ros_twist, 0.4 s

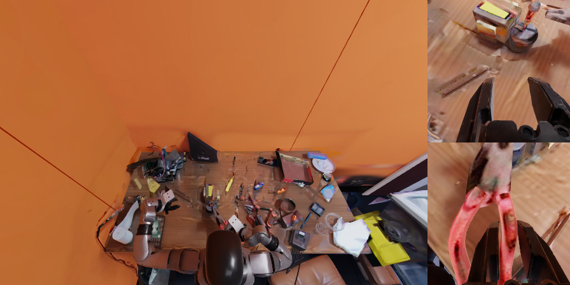R 178 -38 82, 44 51 -74, 72 -69 -5, 17. L 261 247 179, 32 -62 -71, -88 -48 2, 34. Camera -65 17 1072, 65 4 -76, 3 -100 -3

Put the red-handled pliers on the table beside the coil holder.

right_twist: {linear: {x: 0.028, y: 0.232, z: -0.013}, angular: {x: -0.16, y: -0.01, z: 0.00}}
right_gripper: {position: 0.000}
left_twist: {linear: {x: 0.000, y: 0.000, z: 0.000}, angular: {x: 0.00, y: 0.00, z: 0.00}}
left_gripper: {position: 0.034}
